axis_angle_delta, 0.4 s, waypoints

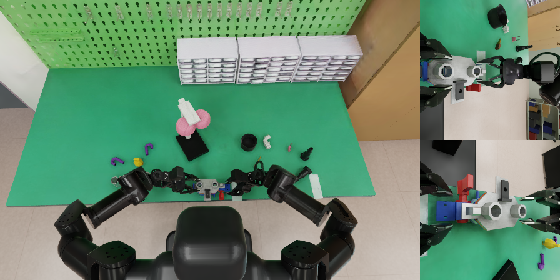R 378 -93 29, -2 68 -74, 100 3 0, 46. L 374 56 92, 2 -85 -53, -100 -2 1, 41. Camera 28 -7 1248, 45 0 -89, 0 -100 0

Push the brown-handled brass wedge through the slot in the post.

right position: 1.5 -4.0 2.8; rotation: -0.25 -0.75 0.61 7.7; gripper: 4.8
left position: 0.0 2.3 -0.1; rotation: 0.99 -0.01 0.10 2.2; gripper: 7.8
